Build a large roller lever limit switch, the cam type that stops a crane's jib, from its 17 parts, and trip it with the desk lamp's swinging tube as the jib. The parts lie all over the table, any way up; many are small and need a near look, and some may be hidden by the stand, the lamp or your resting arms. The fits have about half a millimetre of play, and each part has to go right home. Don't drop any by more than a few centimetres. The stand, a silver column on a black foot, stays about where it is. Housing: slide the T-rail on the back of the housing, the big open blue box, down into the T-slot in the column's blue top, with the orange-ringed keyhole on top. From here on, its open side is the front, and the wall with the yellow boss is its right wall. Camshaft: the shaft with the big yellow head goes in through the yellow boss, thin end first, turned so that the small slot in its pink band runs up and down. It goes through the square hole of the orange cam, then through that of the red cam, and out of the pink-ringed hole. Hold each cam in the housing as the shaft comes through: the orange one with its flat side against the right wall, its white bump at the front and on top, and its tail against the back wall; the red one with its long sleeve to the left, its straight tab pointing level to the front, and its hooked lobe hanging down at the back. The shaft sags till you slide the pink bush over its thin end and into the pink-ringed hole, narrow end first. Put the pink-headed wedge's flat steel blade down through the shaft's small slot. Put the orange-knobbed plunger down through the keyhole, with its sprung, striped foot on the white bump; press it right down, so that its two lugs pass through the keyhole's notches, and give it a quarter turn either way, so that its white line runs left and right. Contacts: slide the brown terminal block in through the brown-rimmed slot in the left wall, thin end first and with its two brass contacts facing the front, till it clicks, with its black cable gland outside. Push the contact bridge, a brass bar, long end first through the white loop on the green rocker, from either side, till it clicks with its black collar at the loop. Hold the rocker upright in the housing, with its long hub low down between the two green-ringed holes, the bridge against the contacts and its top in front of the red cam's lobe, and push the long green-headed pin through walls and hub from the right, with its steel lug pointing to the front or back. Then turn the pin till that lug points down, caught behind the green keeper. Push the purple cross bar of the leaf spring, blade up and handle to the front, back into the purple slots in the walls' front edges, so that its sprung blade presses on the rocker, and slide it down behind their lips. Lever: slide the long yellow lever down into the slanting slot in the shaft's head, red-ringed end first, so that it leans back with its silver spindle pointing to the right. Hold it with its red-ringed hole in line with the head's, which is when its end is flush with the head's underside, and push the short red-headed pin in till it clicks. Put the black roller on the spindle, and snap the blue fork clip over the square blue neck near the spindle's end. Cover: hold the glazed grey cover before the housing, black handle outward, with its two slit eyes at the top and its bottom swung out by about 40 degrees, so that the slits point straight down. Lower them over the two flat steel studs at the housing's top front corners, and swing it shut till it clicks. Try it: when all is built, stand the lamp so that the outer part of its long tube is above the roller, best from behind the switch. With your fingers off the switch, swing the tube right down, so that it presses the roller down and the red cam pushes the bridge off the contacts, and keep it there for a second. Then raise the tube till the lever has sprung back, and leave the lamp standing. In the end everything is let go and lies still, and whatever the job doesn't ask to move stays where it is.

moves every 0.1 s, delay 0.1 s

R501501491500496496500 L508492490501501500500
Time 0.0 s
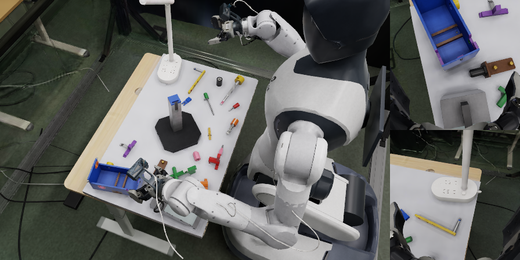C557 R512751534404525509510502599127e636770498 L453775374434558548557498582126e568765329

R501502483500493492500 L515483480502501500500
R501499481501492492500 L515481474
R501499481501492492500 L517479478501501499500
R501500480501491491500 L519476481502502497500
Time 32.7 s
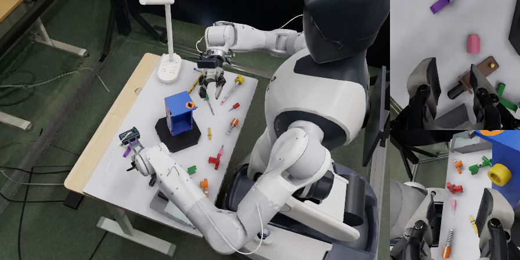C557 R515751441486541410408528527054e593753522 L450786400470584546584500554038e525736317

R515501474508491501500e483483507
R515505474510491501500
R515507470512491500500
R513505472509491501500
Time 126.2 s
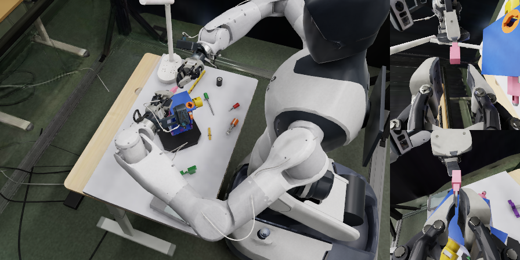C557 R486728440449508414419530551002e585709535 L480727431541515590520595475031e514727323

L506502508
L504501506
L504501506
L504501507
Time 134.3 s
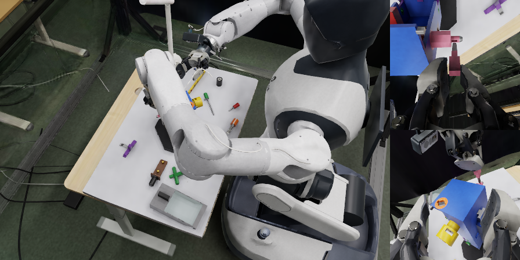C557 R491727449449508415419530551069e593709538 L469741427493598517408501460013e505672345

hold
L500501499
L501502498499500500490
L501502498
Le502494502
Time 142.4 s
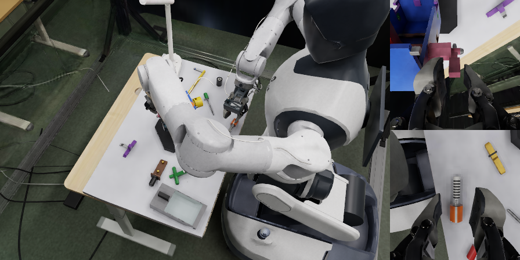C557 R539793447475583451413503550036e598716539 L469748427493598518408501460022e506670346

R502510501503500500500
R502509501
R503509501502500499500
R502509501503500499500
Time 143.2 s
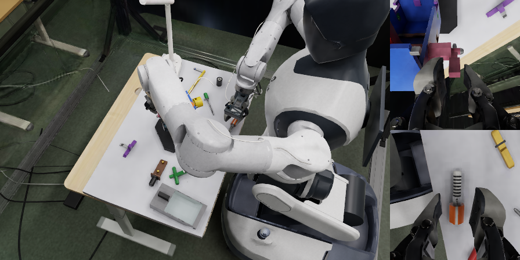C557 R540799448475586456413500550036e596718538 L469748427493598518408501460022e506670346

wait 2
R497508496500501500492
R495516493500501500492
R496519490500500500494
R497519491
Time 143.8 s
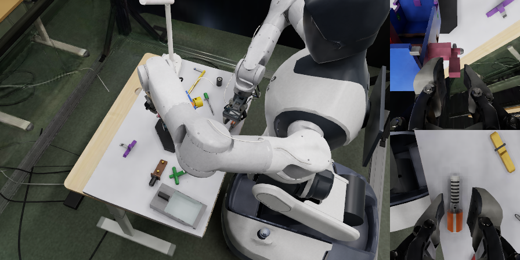C557 R538803447474586456414500551029e593720537 L469748427493598518408501460022e506670346

R498515492
R498511495
R499507496
R499505497
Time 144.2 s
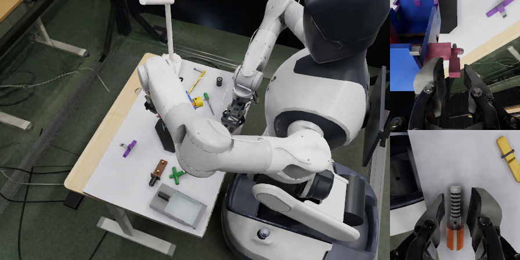C557 R537808444474586456414500550028e589723536 L469748427493598518408501460022e506670346

R500503498
hold
R501501500500500499472
R501501499500500499472
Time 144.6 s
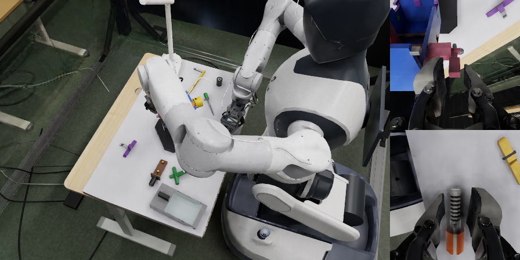C557 R537809444475586456414500550017e588723535 L469748427493598518408501460022e506670346

R500500499500500500483
R500500500500500500488
R500500500500500500488
R500500500500500500488
R500496500
R500492500
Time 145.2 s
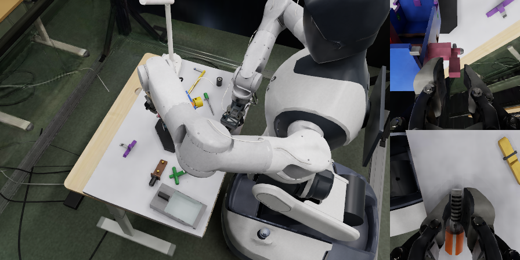C557 R537809444475586456414501550012e588723535 L469748427493598518408501460022e506670346

R500482500
R499474500
R498481499e507498503
R498492499e504502501
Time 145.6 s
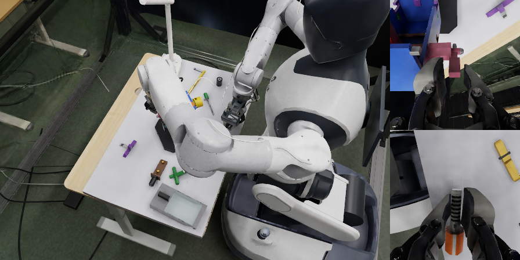C557 R537802444475587457414500550012e589721536 L469748427493598518408501460022e506670346

hold
hold
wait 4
R494485501494505499490
R489471503488509499490
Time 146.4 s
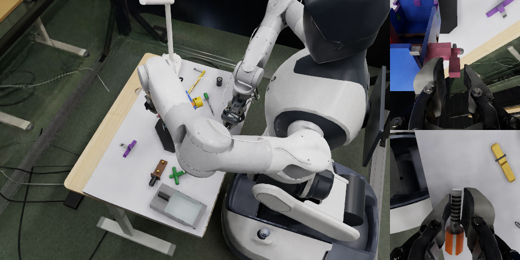C557 R537801444475586455414502551012e591721536 L469748427493598518408501460022e506670346

R488475505491507501490
R489476505491508500490
R488470504487511498490
R488477505491507500490
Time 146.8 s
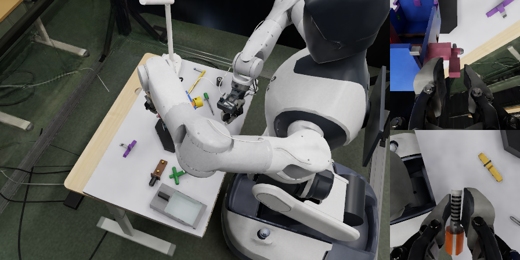C557 R533789445470577444423515562012e599719539 L469748427493598518408501460022e506670346

R488480505491507500490 L500500500500500500524
R487476505487510499490 L500500500500500500524
R483472508485513499490 L500500500500500500517
R484472508485513499490
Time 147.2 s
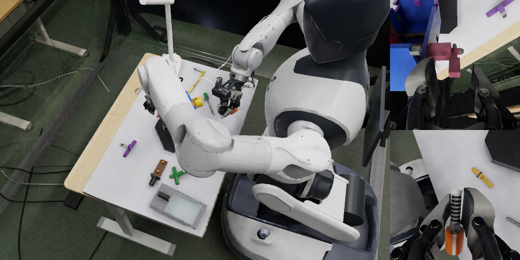C557 R528779446463567436432527568012e606719540 L469748427493598518408501460045e506670346

R485474507485513499490e518504501
R485475507485512498490e516505500
R485476506485512498490
R484476507485512499490
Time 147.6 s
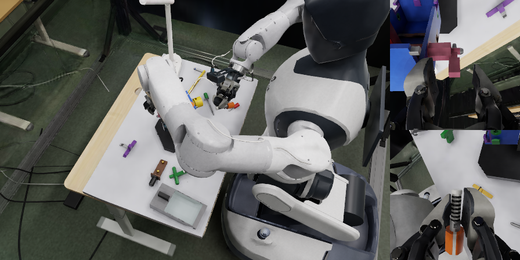C557 R523769448454555430443542570012e612719541 L469748427493598518408501460045e506669346

R485478507485513498490 L500494499
R486479508485513498490 L501487498
R486480507485512498490 L501482497
R486480506485512498490 L501481497
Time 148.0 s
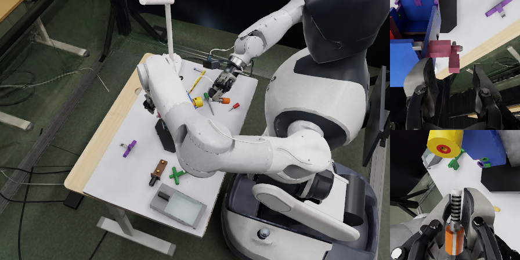C557 R517760451443540429457559568012e616719541 L469745427493598518408501460045e507668345

R486481506485512498490 L503481502503494496500
R487482506485512498490 L505481508507487493500e504494496
R487483506485512498490 L504483509509484492500
R487483506485512498490 L503485507508485493500
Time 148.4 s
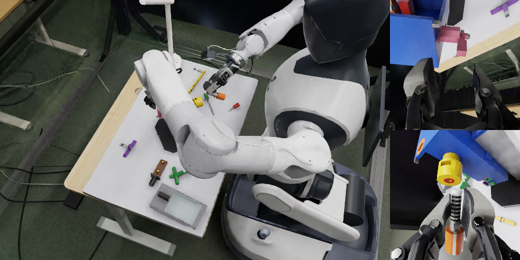C557 R510751454430524433472577558012e618719540 L472737429498597525416512447045e508667343

R487484505485511498490 L504487508508485493500
R487485505485511498490 L505487509509485492500
R487485504485511498490 L505488508509485492500
R487485504485511498490 L505489508508484492500
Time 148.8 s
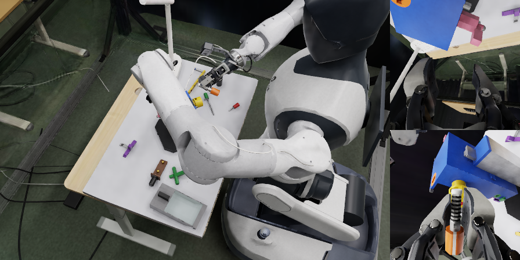C557 R504744457419513442483589543012e617721540 L473732432502593537432528433045e509667339

R488486503485511498490 L506490509508485492500
R488487503484512499490 L506491509508485492500
R488488503484511499490e490514497 L506492508508485492500
R488489503485511498490e488515497 L506492508508485492500
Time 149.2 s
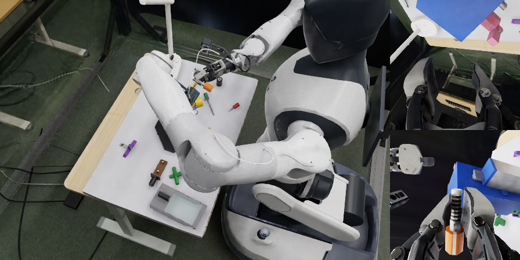C557 R499739459411504454490596527012e614723540 L475729435503589546450541424045e509669336

R487489504484511498490 L506492508509485492500
R487490502484511498490 L506493508509485492500
R487491503485511498490 L507494508508485491500
R487491503485511499490 L507494509508486491500
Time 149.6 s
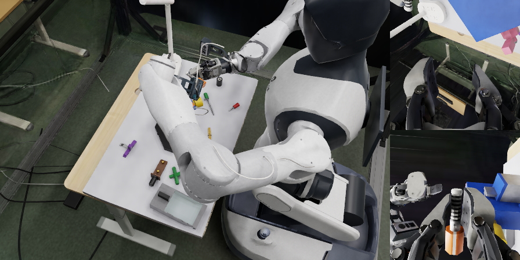C557 R493735462404498472497600504012e607729538 L478725439501581559477557421045e509673330

R487492503484511499490 L506494509508486492500
R487493503484511498490 L506495508508485492500
R486494504484512498490 L507496508508485492500
R486494504484512498490 L507496508508485492500
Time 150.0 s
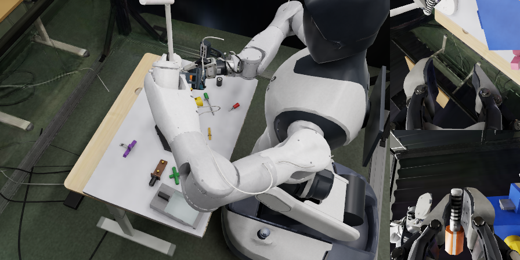C557 R488732465401496490498598481012e598735534 L479723443496574568501568426045e509678326

R486496504484511498490 L507497508508485492500
R486496504485511499490e478521482 L507498508508485492500e504501492
R486499505485512499490e478523479 L507498508509486492500e504499493
R486503505484512498490 L506499506508485493500
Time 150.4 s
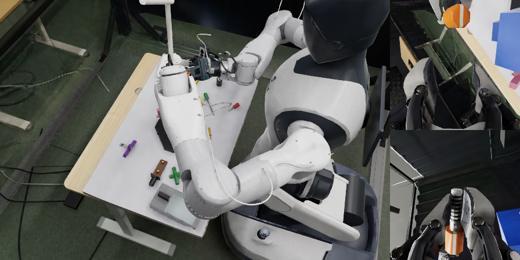C557 R483731467400498508495592461012e589741528 L482721446489565575525575438045e510680323

R486505505484511498490 L506501506507485492500
R488505504486510499490 L507501506506488493500
R491504502490507499490 L505500505505492495500
R495502500496503499490 L505501505505491495500
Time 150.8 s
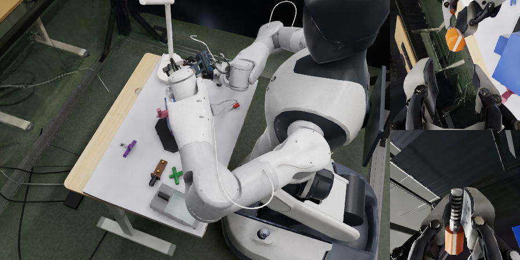C557 R478733469402503521491583445012e583747521 L484721449481560578542577452045e510681322

Re501508494 L504501505505489494500
Re503508495 L505502505505491495500
L505502506505492496500
L506504506505492495500
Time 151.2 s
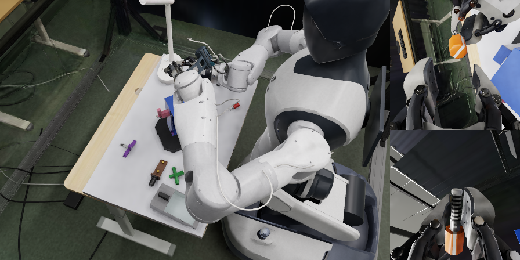C557 R478733469403504522490583444012e582749519 L484721450473555579554576465045e510682322

L506504506505492495500
L505504504503494496500
L504502502
Re502504498 L502500502
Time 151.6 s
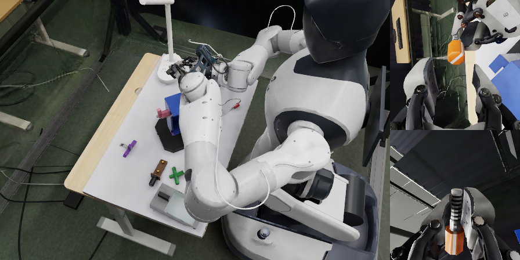C557 R478733469403504522490583444012e582750519 L485722452469553579561575473045e509683323

Re502504498
hold
hold
hold
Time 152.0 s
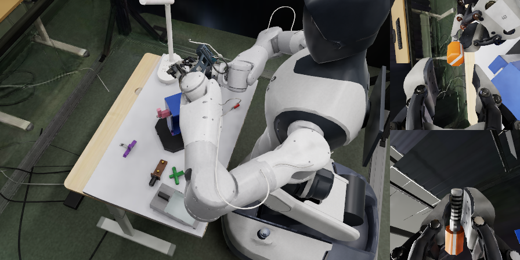C557 R478733469403504522490583445012e582751519 L486722452469553579561575473045e509683324

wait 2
L498505505500500500495
L497508509500500500495
L497509508
L497507507
L497506506
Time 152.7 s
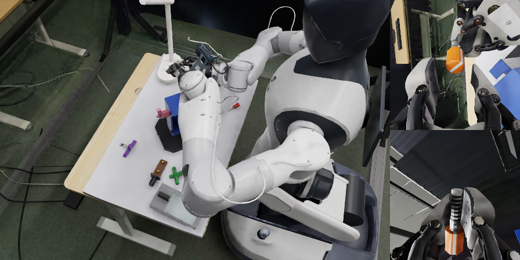C557 R478733469403504522490583445012e582751518 L484724455469553579561575473041e507684327

L498506506
L499505504
L499504504
L498504505
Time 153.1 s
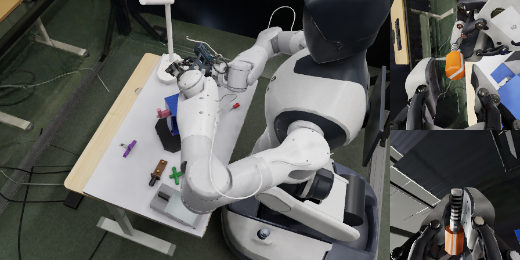C557 R478733469403504522490583445012e582751518 L484725457469553579561575473041e506684329

L499504504
L499504503
L499503502
L500502501
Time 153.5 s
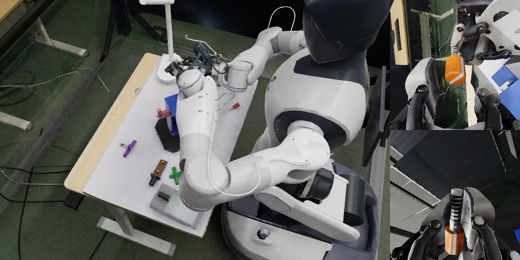C557 R478733469403504522490583445012e582751518 L483726459469553579561575473041e506685330

hold
L500502500500500500460
L500502500500500500460
L501502500500500500471
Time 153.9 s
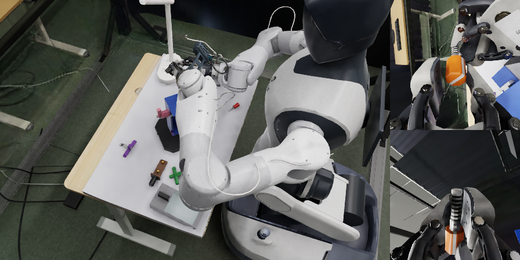C557 R478733469403503522490583445012e582751518 L483727459469553579561575474025e506685330

L500501500500500500475
L500501500500500500475
L500501500500500500475
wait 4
R500500500500500500514
R500499500500500500512
R500499500500500500510
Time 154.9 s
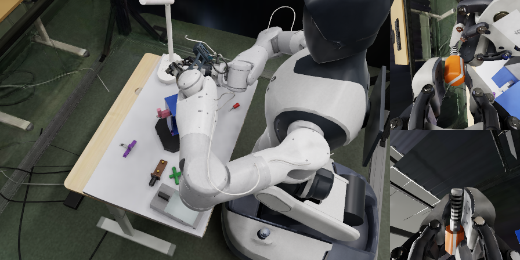C557 R478733469403504522490583445017e582751518 L483727459469553579561575474025e505685331

hold
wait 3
R508499499
R514499497
R511501497
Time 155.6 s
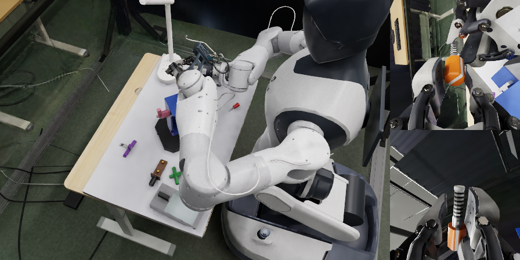C557 R480732468403503522490583444023e583751518 L483727459469553579561575474025e505685331

R509503497e508509497
R510502499e509511496
R510502498
R508501499
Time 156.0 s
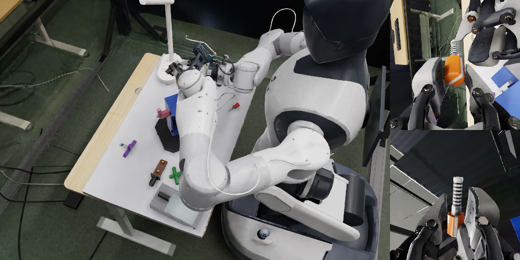C557 R484732467403503522490583445023e585753518 L483727459469553579561575474025e505685331

R508501499
R508501499
R508502498e509511495
R505502499e510513493
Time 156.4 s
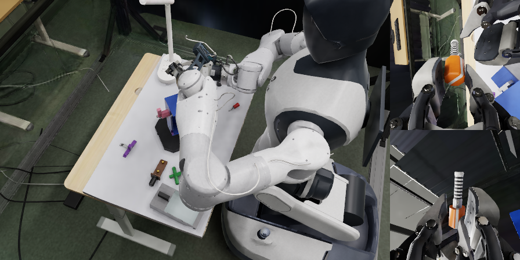C557 R487732467403503522490583445023e587754518 L483727459469553579561575474025e505685331

R503502500
R501501501
hold
hold
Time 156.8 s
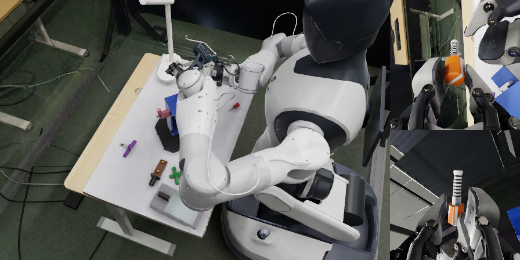C557 R488732466403504522491583444023e589757517 L483727459469553579561575474025e506684331

hold
R504498499507498504540 L502491496499493495490
R507495497514495508540 L503481492498486491490
R511499493516493507535 L505476493498485491490
R513501492517493507516e521495513 L505479493498485491490
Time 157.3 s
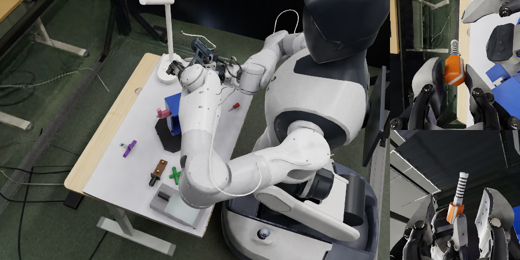C557 R490730465402491516485589457064e593755520 L484722456463559572573566482025e506682332

R515503490517493506506e523494513 L505483492498484490490
R516507490516492505500 L505484492498484490490
R518507488516491505500 L504486492497484490490
R519510488517491504500 L503487492497483490490e497494514
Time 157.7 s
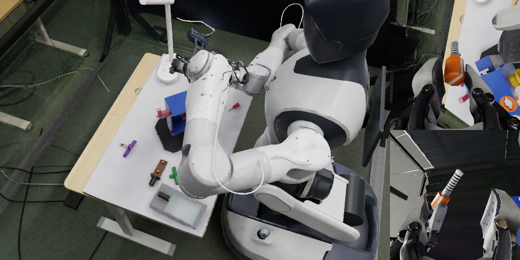C557 R495730462402480503480595475069e601752525 L486718452458567561583555496025e506678335

R521513487517491503500 L503488493498483490490e498495515
R523515487517491503500 L505490493499484489490
R525518486516490502500 L504492492498484490490
R526520486516490501500 L503492492497483490490
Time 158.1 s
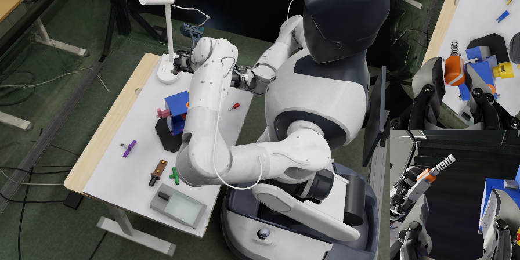C557 R505735455405476482476597498069e611744531 L488714448456577547590540518025e505674341

R528522487516490500500 L504494492497483490490
R529523488515489499500 L503495492498484490490e507479509
R519516493509493499500 L502497495499490494490e509479503
R507507498503498499500e509499500 L499497493498489495490
